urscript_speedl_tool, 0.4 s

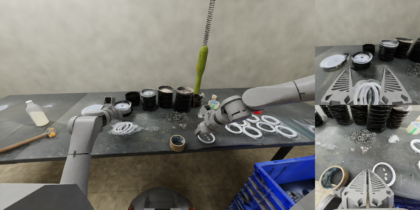R 241 508 529, -12 85 51, 97 0 24, 3. L -254 422 668, 0 42 91, 100 1 0, 118. Base. Camera 567, 0 50 87, 100 1 0

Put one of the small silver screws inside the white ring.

speedl(in_tool([-0.030, 0.129, 0.030, 0.01, -0.02, 0.00]), a=5) # right
rq_move(255) # right
speedl(in_tool([0.000, 0.000, 0.000, 0.00, 0.00, 0.00]), a=5) # left
rq_move(3) # left
set_base([0.000, 0.000, 0.000])
